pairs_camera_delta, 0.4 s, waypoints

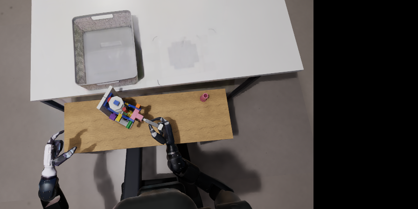R -26 78 959, -70 -46 -55, 43 -88 20, 13, tips -54 93 158, -58 130 170, -48 91 112, -66 101 104, -85 106 97. L -340 139 871, 83 -55 4, -54 -83 -16, 67, tips -5 80 163, -6 166 169, 13 109 112, 26 107 111, 47 108 113. Camera 1061, -1 -22 -97

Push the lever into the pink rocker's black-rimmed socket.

R: position x=-10 y=-5 z=+0 rotation rx=+0.3 ry=-0.3 rz=+0.0 grip=-13 index index_x=+0 index_y=+0 index_z=+0 middle middle_x=+0 middle_y=+0 middle_z=+0 | L: position x=+0 y=+0 z=+0 rotation rx=+0.0 ry=-0.1 rz=+0.2 grip=+4 thumb thumb_x=+0 thumb_y=+2 thumb_z=+0 index index_x=+0 index_y=-2 index_z=+0 middle middle_x=+0 middle_y=+0 middle_z=+0
